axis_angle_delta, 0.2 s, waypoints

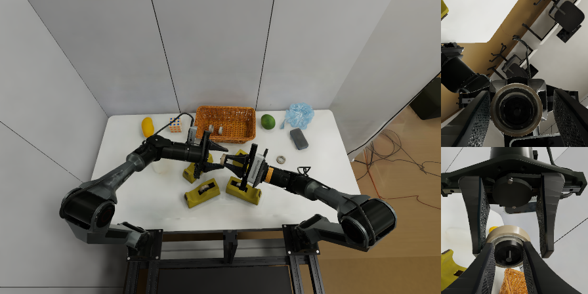R 209 -30 281, 40 92 -2, 65 -27 71, 23. L 221 -8 283, 0 -92 -38, 65 -29 70, 54. Camera -154 -1 974, 52 0 -86, -4 -100 -2

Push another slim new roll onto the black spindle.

right position: 0.6 0.0 -0.2; rotation: -0.16 0.36 -0.92 1.0; gripper: 0.0
left position: 0.6 2.0 0.3; rotation: 0.21 -0.48 0.85 4.0; gripper: 5.4
